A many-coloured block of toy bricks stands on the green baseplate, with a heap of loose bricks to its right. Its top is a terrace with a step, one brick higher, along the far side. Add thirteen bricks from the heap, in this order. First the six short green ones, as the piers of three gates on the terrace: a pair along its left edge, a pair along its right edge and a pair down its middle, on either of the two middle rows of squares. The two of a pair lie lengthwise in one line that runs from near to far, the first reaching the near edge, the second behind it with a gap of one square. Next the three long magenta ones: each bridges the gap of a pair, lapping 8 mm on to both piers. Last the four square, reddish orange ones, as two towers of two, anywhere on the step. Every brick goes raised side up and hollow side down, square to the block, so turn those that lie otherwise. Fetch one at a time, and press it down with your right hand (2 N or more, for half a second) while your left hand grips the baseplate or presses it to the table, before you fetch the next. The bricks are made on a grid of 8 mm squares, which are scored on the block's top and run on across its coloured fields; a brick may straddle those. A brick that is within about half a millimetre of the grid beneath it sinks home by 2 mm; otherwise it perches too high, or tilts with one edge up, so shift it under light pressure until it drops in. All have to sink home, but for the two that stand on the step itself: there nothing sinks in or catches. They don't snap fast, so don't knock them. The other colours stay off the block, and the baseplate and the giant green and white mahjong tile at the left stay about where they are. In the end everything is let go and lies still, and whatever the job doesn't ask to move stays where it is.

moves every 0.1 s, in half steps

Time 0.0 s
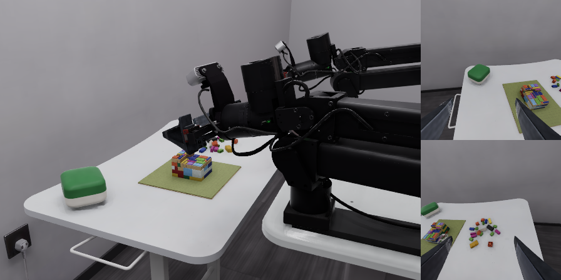C520 R535557532405529514521520596088 L485555418419525552554499584088

R495498490495498488500 L499498516490512497500
R491496483490496477500 L500498532477524494500
R478494475488496467500 L494494557472540494500
R468498470487496459500 L485494573468548494500
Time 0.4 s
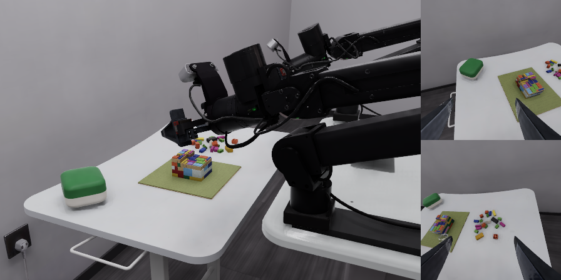C520 R532557527412547508520522595088 L485557424431541559567506574088

R451510457490496451500 L472516588470558494500
R440522450492496446500 L461532597474564494500
R432546441498496444500 L455564597483568493500
R431564435504498444500 L452584594491568493500
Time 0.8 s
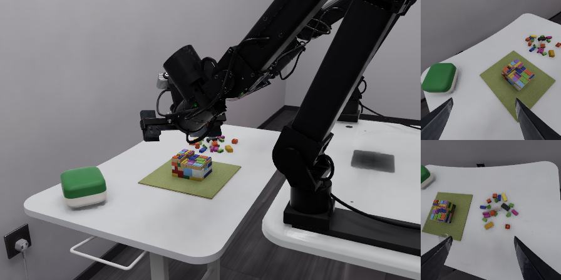C520 R520564515435576501523517596088 L478569441463559572591507541088

R439580430508498449500 L465606577500562494500
R447588432513498455500 L474614564508558495500
R464586442513500463500 L491608543512546495500
R475578452514500471500 L500594530514538497500
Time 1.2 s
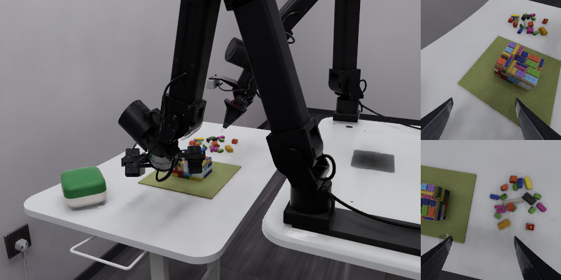C520 R510581502460591505522504597088 L473592451492560580599499511088

R490544479511502483500 L505548518510524499500
R500514498506502494500 L505510508506512502500
R501498508 L502492504506504502500
R499498508 L504496502
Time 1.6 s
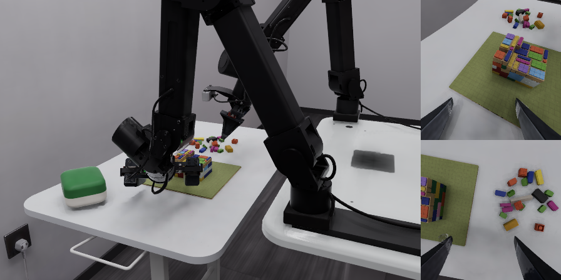C520 R510585499464593507522501598088 L473596452496557582600500505088

R501498508 L506496502
R500498506 L508498501
R500498506 L506498502
R500498504
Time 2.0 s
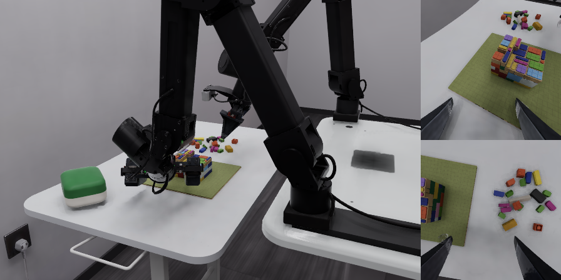C520 R510585500464593508523500597088 L473596452497556582600499504088

hold
hold
hold
hold
R490506525500508496460 L498504500500500500460
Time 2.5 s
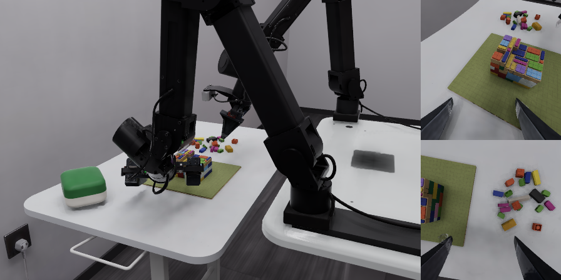C520 R509584501465593509524500597081 L474596452498556583600499504081

R482512551497516490460 L498508500500500500460
R476524580493524482460 L498512502500502500460
R476534590490528477470 L496514504500502502460
R475538598488530475483 L496514504500500502460
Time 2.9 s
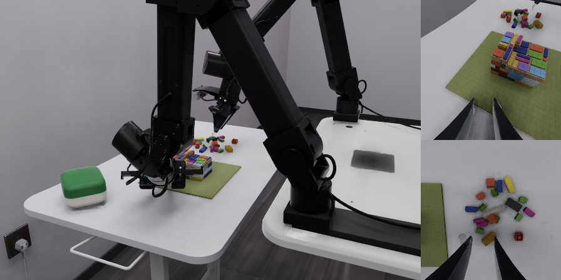C520 R503588517476596512542499591028 L473598453498556583600499503017

R477538598486530473494 L496514504500500502475
R478536592484526475500 L496510502498500500494
R482534585484524477500 L498508502
R490526561487518483500 L500508500
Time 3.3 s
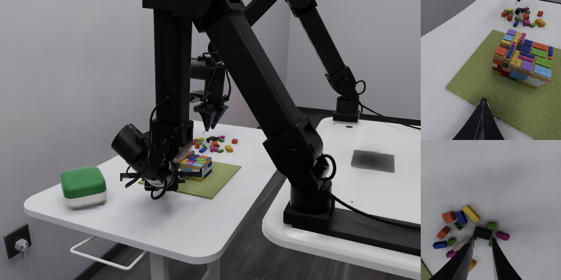C520 R498594536491599508559499580025 L473599453498556583600499503000

R497518538489512487500 L502508498
R501510510491504493500 L500504498
R502506498494500496500
R503504492
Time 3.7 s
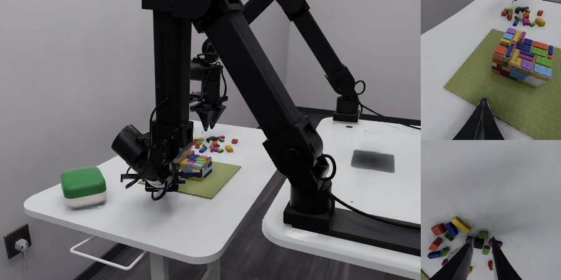C520 R497596540495600505563499578025 L473600453498556583600499503000

R503504492
R504504494
R504504494
R504504496
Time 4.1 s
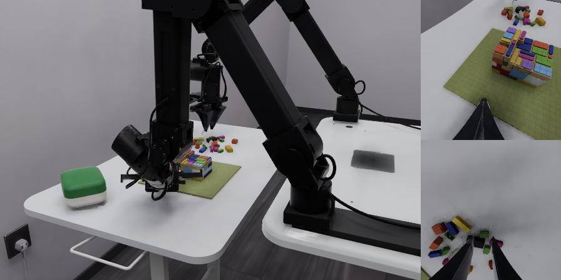C520 R497596540496600504563500578025 L473600453498557582600498503000

R502502496
hold
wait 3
R502508500489500487500
R502514500478500471500
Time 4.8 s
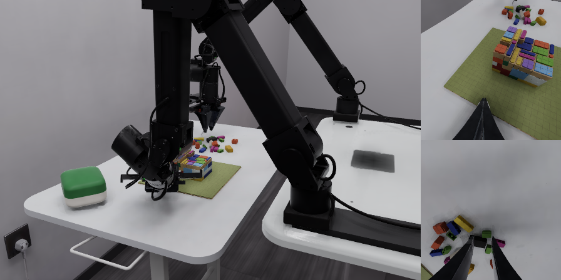C520 R496597539500600499562500579025 L473600453498557582600499503000

R508518499469500458500
R516516499465500452500
R522512494467500456500
R522506494471500464500
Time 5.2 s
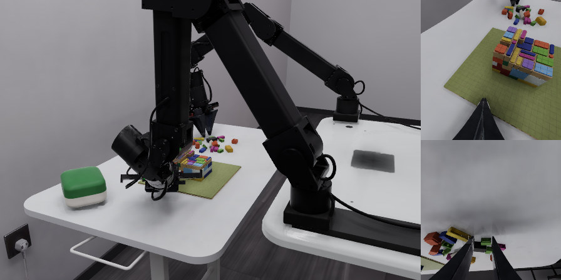C520 R496601540525595480562500578025 L473600453498557582600499503000

R518498495484500479500
R514496495493500490500
R508498495
R504502496
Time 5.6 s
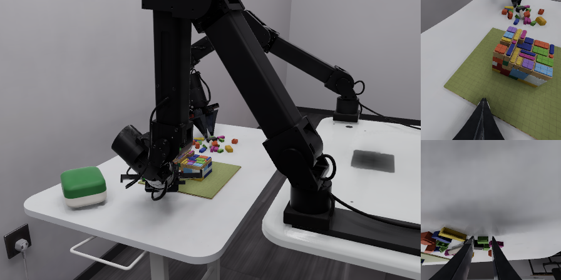C520 R498601539531592476563499578025 L473600453498557582600499503000

R504504496
R502504496
R502502498
R502502498
R502502498
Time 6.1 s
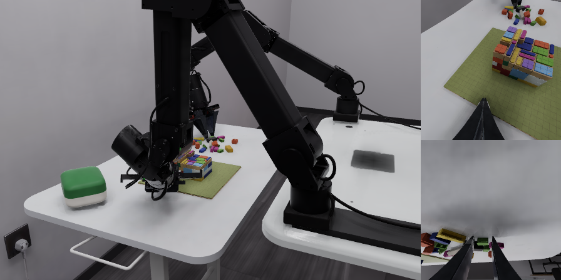C520 R498602539531592476562499578025 L473600453498557582600499503000

hold
hold
hold
hold
R502502498500500498485
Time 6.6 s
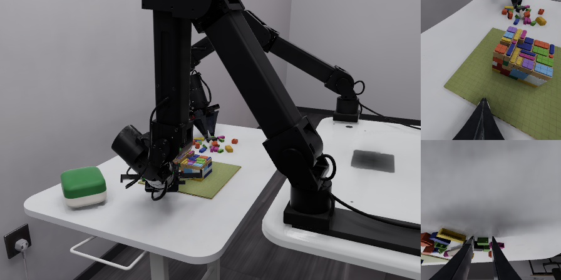C520 R498602539531592475563500578022 L473600453498557582600499503000

R502502498500500498485
R502502502500500498491
R502500504
hold
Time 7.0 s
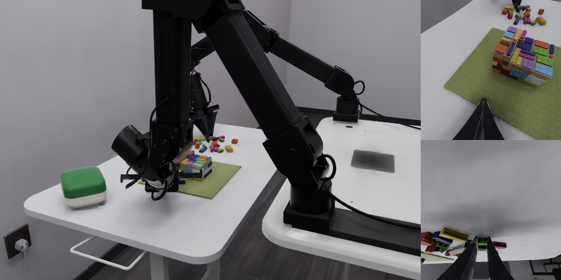C520 R498602538531592475563500578014 L473600453498557582600499503000

hold
R502494502500500500506
R502486502
R502476496502494502500
R499466488504490506500
R493458462511474519500
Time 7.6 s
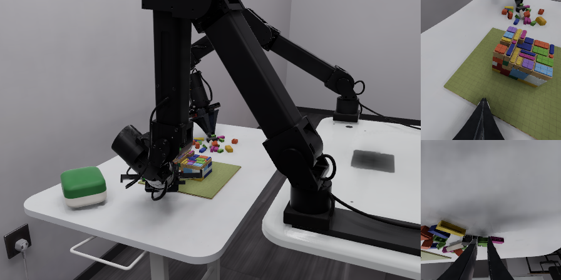C520 R500600537532592478559498581014 L473600453498557582600499503000

R486456439518460533500
R476460415522444551500
R471462404520434561500
R467462400515428567500
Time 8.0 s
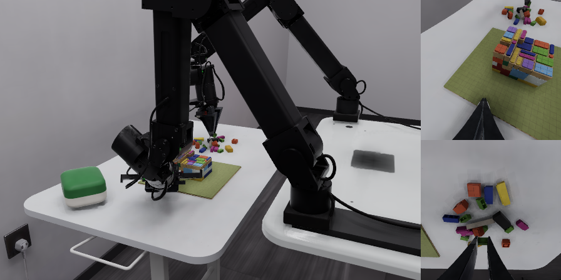C520 R500593520510600498526499597014 L473600453498557582600499503000

R465462398509428572500
R465462398501428572500
R463458396495426575500
R462454392485426573500
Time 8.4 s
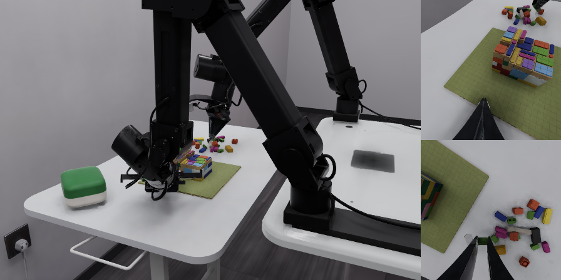C520 R499589502471595494479500598014 L473600453498557582600499503000

R462452388477424572500
R464452384469424568500
R468450382464424565500
R472456382456422561500
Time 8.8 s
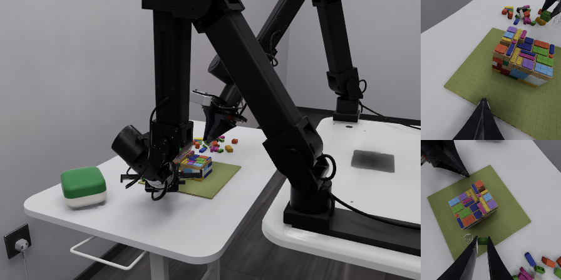C520 R495585482450576458437502578014 L473600453498557582600499503000

R476464381452422558500
R483484395453430545500
R486490411457440537500
R488494439468458528500
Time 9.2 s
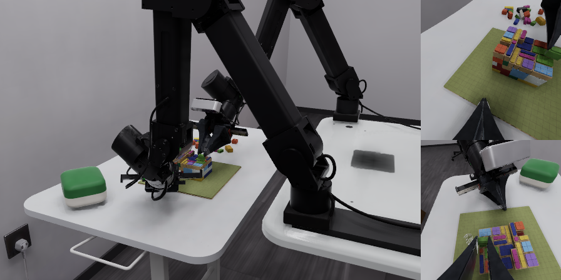C520 R493588465460550423412504547014 L473600453498557582600499503000

R491494461477472522500
R492492478485486515500
R495490488491492511500
R495490492495496508500
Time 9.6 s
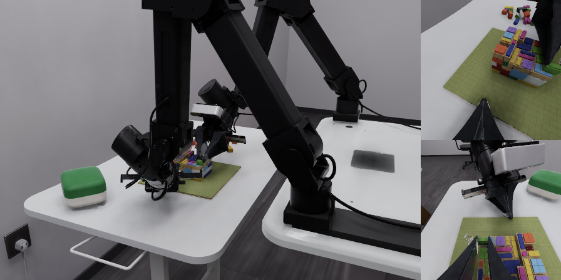C520 R492589462464542417409502540014 L473600453498557582600499503000

R496492494496496506500
R496492496
R498492496
R498492498
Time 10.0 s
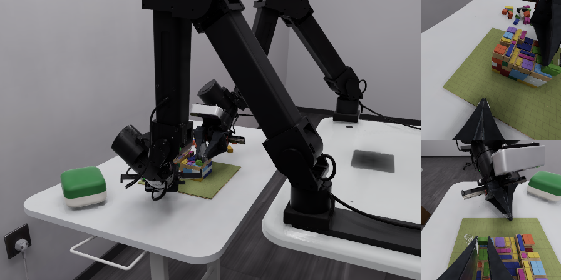C520 R492589461464541416408501540014 L473600453498557582600499503000

R500492496
R500492496
R498492498
R500492498
R500492498
R498492498
R498494498
